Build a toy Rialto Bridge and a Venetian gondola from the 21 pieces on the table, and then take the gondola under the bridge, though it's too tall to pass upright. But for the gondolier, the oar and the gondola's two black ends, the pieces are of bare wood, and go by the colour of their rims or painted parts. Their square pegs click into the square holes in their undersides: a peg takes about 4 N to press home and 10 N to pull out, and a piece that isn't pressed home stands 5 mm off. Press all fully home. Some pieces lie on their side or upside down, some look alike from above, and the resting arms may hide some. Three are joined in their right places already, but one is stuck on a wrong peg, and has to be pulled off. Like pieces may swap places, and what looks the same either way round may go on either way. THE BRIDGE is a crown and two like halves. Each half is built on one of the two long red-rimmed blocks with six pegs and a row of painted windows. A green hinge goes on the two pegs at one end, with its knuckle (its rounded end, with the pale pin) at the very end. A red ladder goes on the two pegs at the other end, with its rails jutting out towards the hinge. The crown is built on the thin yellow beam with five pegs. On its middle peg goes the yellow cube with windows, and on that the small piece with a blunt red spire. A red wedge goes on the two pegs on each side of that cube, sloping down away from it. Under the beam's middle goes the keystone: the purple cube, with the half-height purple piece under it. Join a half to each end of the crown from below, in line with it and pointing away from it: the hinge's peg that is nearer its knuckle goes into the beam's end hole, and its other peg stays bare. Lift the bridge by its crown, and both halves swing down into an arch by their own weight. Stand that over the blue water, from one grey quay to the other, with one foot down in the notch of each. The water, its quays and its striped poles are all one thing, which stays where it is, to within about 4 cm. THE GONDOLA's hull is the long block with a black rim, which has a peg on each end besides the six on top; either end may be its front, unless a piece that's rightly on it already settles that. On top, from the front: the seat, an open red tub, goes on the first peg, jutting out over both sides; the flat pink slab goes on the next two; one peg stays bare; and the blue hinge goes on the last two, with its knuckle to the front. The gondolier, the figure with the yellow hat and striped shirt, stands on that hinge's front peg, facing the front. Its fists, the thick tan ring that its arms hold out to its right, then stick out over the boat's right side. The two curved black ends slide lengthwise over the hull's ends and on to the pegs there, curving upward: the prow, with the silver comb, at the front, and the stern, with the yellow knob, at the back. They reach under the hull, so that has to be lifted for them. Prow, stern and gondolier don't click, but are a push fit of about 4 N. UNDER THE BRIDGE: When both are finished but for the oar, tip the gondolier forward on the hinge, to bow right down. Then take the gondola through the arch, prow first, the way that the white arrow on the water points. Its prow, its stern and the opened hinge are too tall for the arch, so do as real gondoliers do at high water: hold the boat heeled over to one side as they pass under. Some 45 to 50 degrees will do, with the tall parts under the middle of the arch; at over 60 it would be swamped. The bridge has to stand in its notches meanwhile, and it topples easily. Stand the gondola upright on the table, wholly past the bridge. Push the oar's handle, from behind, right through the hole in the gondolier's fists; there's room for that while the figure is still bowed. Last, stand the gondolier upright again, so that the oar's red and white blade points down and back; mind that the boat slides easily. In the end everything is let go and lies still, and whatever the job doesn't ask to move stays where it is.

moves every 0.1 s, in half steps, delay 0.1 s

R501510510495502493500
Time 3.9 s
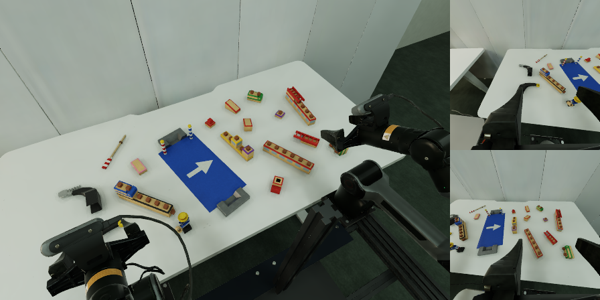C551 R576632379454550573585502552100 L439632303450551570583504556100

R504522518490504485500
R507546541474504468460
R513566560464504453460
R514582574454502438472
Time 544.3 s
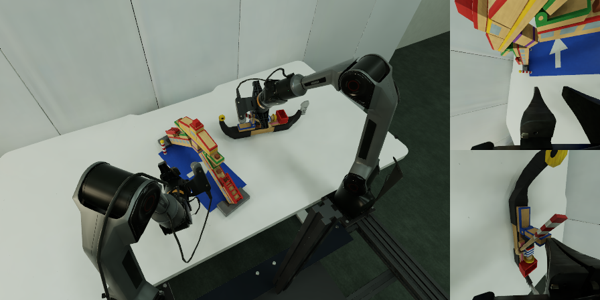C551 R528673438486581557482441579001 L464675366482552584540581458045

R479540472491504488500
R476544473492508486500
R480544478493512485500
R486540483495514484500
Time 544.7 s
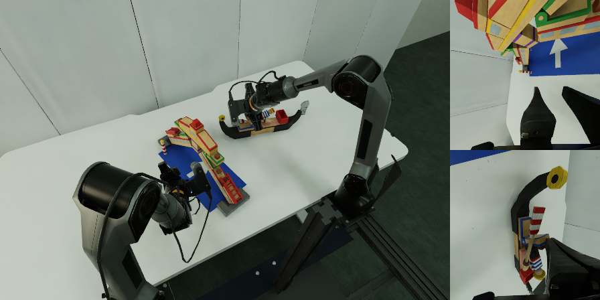C551 R521675436486581557480441578001 L464675366482552584540581458045

R494538490498516483500
R495536493500516484500
R498536495500514484500
R496534495500512487500
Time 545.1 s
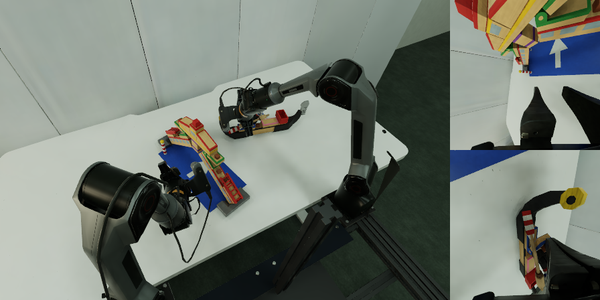C551 R516680434493582557481443580001 L464675366482552584540581458045

R496532498502510488500
R496532500501510489500
R498530499501508489500
R498530499502508492500
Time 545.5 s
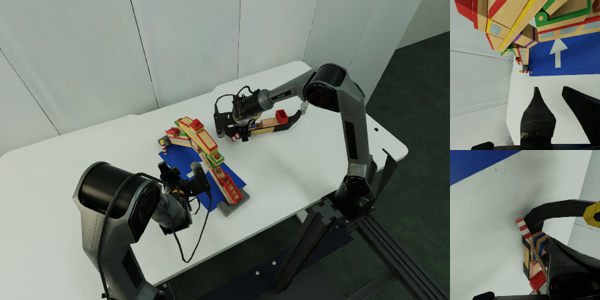C551 R514685433500582558481443580001 L464675366482552584540581458045

R503532495499506493500
R509538491495506493500
R512540491492504493500
R513542489492504493500
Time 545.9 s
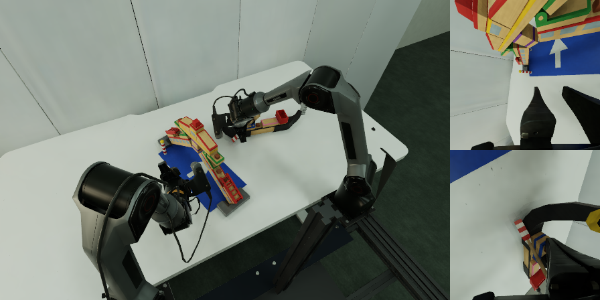C551 R514685434504580560482442579001 L464675366482552584540581458045

R513542489491502495500
R513542489491502495500
R512536491491502495500
R509532491493502496500
R506520494495502497500
R503508499496500498500
R499490497498500499500
R498472495502500501500
R498460487
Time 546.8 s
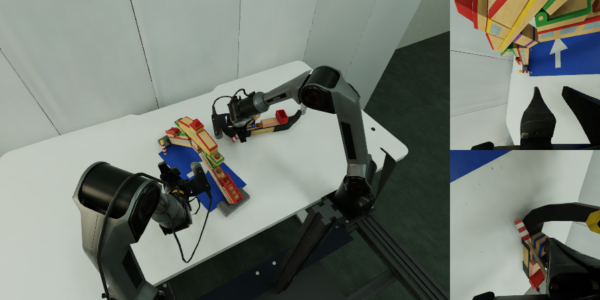C551 R514685434504580560481442579001 L464675366482552584540581458045

R494446481
R500448479
R503456481
R504470489
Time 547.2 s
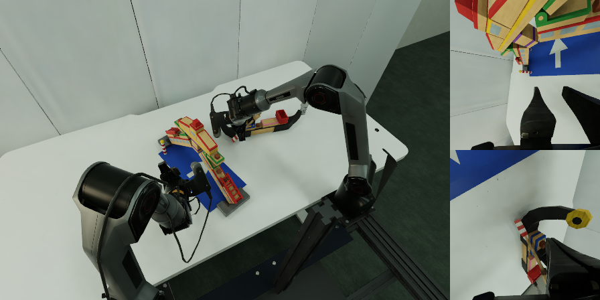C551 R512680431502580560481441579001 L464675366482552584540581458045

R505478496
R504484500
R506486501
R504484500
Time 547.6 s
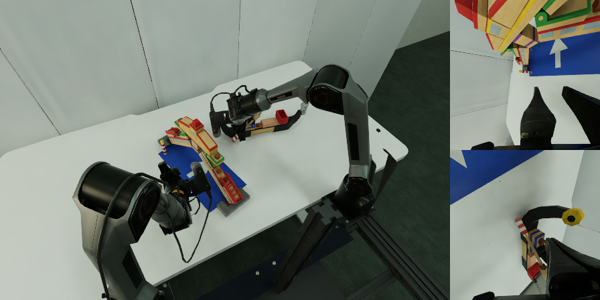C551 R512678429502580560481441579001 L464675366482552584540581458045

R504484500
R504486500
R504486502
R504486502
R504486502
R505486503
R505486503
R504488502
R504490502
R504490502
R504490502
R504490502
R502492501
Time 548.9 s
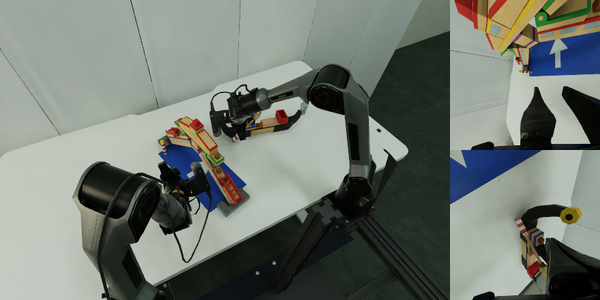C551 R513677430503580560481441579001 L464675366482552584540581458045

R502494501
hold
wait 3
R504496497
R507494495
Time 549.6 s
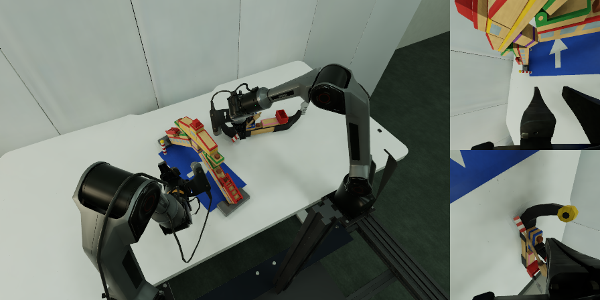C551 R513676430503580560482441579001 L464675366482552584540581458045

R516488491
R527486483
R539480474
R548476467
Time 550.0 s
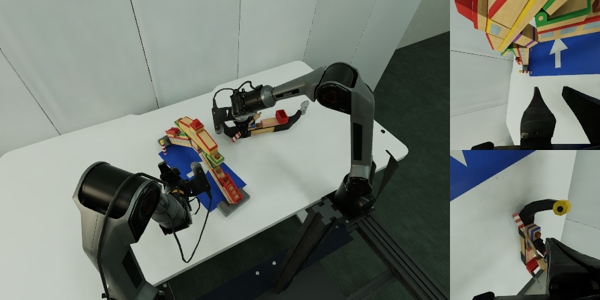C551 R515673428502579561483440578001 L464675366482552584540581458045

R555468462
R561464458
R560466462499498497540
R556470464499498497540
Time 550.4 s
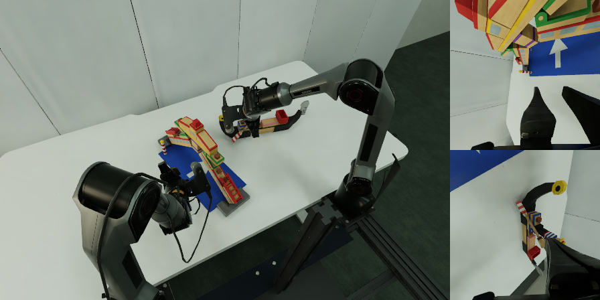C551 R525665422502579561483440578015 L464675366482552584540581458045

R543480471499500497529
R530488478499500497510
R518498485
R509504491
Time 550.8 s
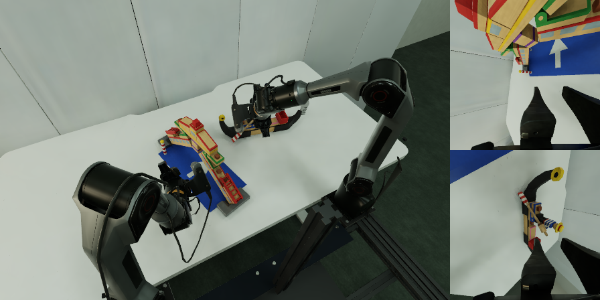C551 R530662419502579561483440578043 L464675366482552584540581458045

R506506494
R505506496
R505506496
R505508496
R505508496
R505508496
R505508496
R504506497
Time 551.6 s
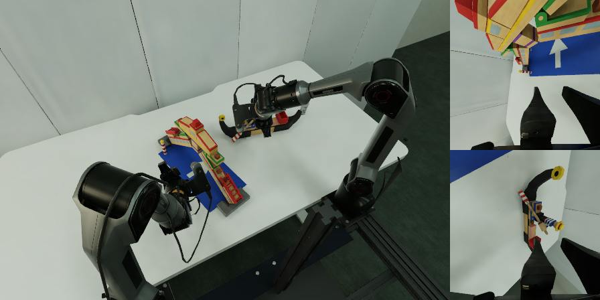C551 R531661419502579561483440578043 L464675366482552584540581458045

R502506496
R501504498
R501504498
R501504498
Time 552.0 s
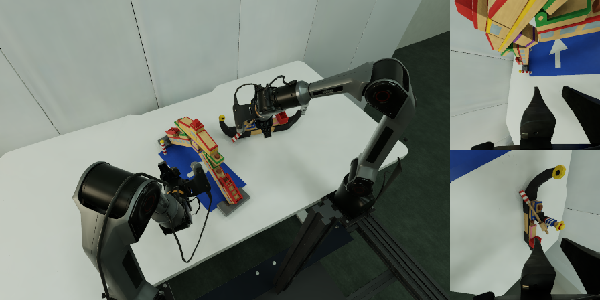C551 R531662419502579561483440578043 L464675366482552584540581458045

R501504498
R501504498
R501504498
R501504498
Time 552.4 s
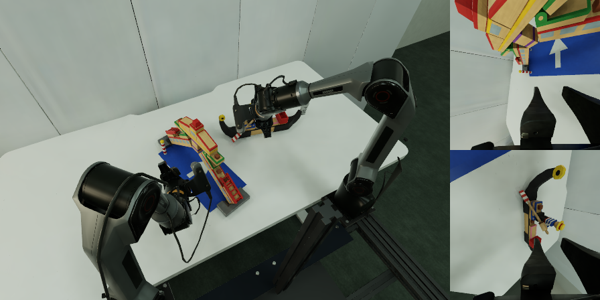C551 R531662418502579561483440578043 L464675366482552584540581458045

hold
hold
hold
hold
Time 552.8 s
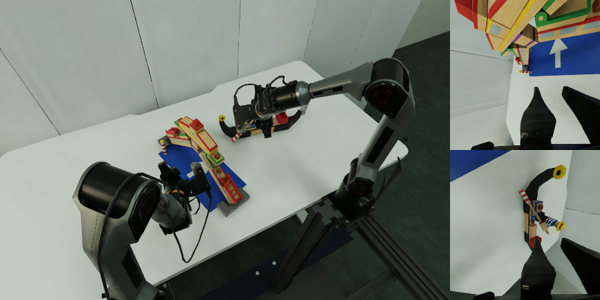C551 R531662418502579561482440578043 L464675366482552584540581458045

done
